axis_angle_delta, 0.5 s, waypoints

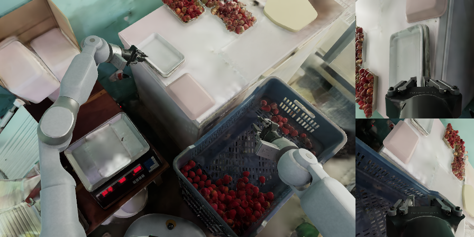R 547 -254 385, 69 23 -68, 72 -20 66, 30. L 819 246 248, 50 -46 -74, -63 39 -67, 15. Camera 156 -39 1283, 36 7 -93, 20 -98 0

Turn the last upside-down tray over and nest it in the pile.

right position: 0.0 0.0 0.0; gripper: 3.0
left position: -2.1 1.5 3.2; rotation: 0.24 -0.01 -0.97 0.6; gripper: 2.0
